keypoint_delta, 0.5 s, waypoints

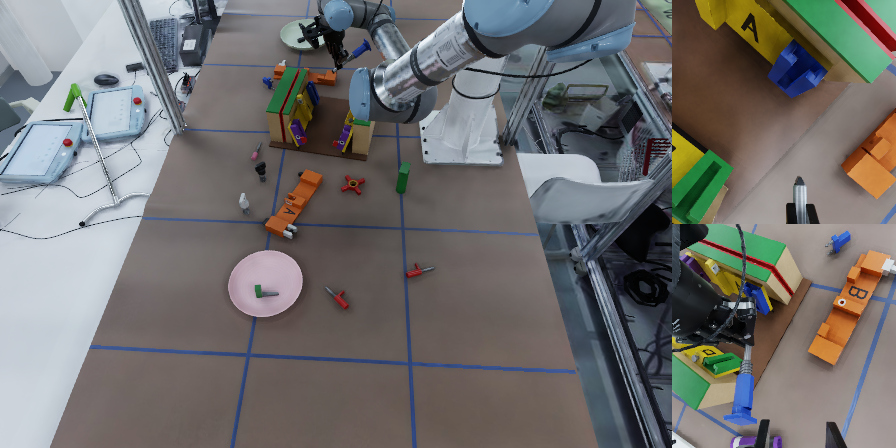R 65 744 1472, -13 92 -37, -27 32 91, 46. L 5 877 1318, 12 99 10, -50 -2 86, 11. Camera 1026, 0 82 58, 100 0 0

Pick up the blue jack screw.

R525502479481485486464482470 L476485464536492504530490525
